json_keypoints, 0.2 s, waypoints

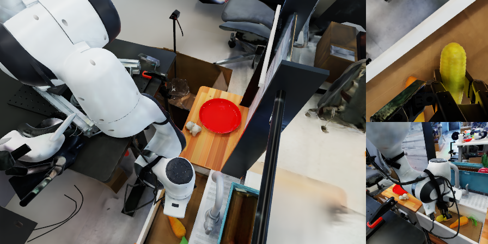R 538 -197 43, -2 2 -100, 57 82 0, 31. Camera 625 -376 914, -20 50 -84, 93 37 0
{"arm": {"points": [540.4, -198.6, 162.6, 523.1, -217.8, 42.6, 552.2, -175.6, 42.6]}}

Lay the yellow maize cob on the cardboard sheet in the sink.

{"arm": {"points": [549.7, -198.4, 157.6, 543.4, -206.8, 37.6, 555.2, -190.6, 37.5]}}
